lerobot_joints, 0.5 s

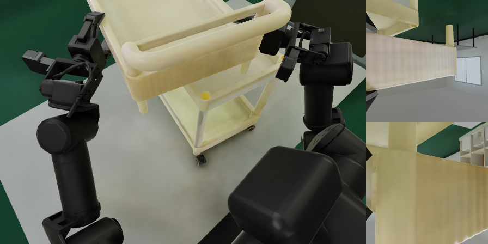R joints -9 -32 -38 -140 18 -7 66, 407 -306 566, 90 43 -1, 1 0 100, 41. L joints -64 16 -30 -85 148 15 43, 623 -34 583, 57 -82 -1, 1 -1 100, 75. Camera 112 164 980, 37 -34 -86, -68 -73 0
{"right_j1.pos": -9.3, "right_j2.pos": -31.7, "right_j3.pos": -38.4, "right_j4.pos": -139.6, "right_j5.pos": 18.0, "right_j6.pos": -7.0, "right_j7.pos": 65.7, "right_grip.pos": 38, "left_j1.pos": -64.4, "left_j2.pos": 16.0, "left_j3.pos": -29.7, "left_j4.pos": -84.8, "left_j5.pos": 147.7, "left_j6.pos": 15.0, "left_j7.pos": 42.9, "left_grip.pos": 71}

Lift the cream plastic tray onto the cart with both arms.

{"right_j1.pos": -6.8, "right_j2.pos": -33.6, "right_j3.pos": -48.8, "right_j4.pos": -129.0, "right_j5.pos": 8.3, "right_j6.pos": -18.9, "right_j7.pos": 66.9, "right_grip.pos": 0, "left_j1.pos": -64.1, "left_j2.pos": 12.7, "left_j3.pos": -36.4, "left_j4.pos": -92.2, "left_j5.pos": 144.0, "left_j6.pos": 3.5, "left_j7.pos": 41.1, "left_grip.pos": 33}
